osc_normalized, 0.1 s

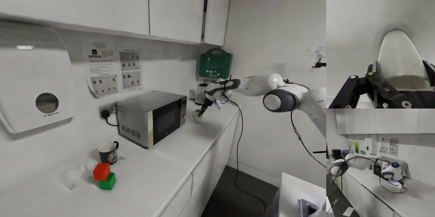R 765 -346 73, 43 15 -89, -32 95 0, 69. Camera 301 697 549, 60 -72 -36, -77 -64 0

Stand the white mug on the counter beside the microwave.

[0.000, 0.000, 0.000, 0.000, 0.000, 0.000, 0.33]
